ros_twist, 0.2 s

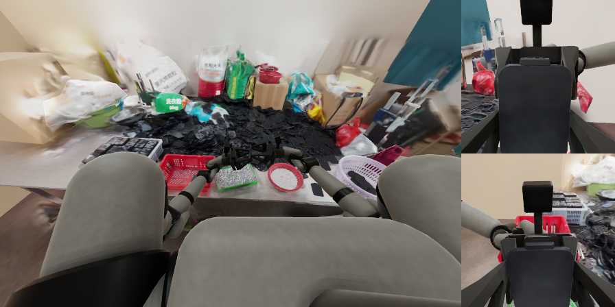R 492 -46 247, 2 100 0, 100 -2 -1, 54. L 493 -32 220, 0 -96 28, -100 0 -1, 54. Base. Camera 64 58 677, 70 0 -72, 0 -100 0

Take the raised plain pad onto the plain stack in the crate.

right_twist: {linear: {x: -0.007, y: 0.007, z: 0.009}, angular: {x: 0.02, y: 0.00, z: 0.03}}
right_gripper: {position: 0.044}
left_twist: {linear: {x: -0.002, y: -0.010, z: -0.006}, angular: {x: 0.04, y: 0.00, z: 0.00}}
left_gripper: {position: 0.045}
cmd_vel: {linear: {x: 0.000, y: 0.000}, angular: {z: 0.00}}
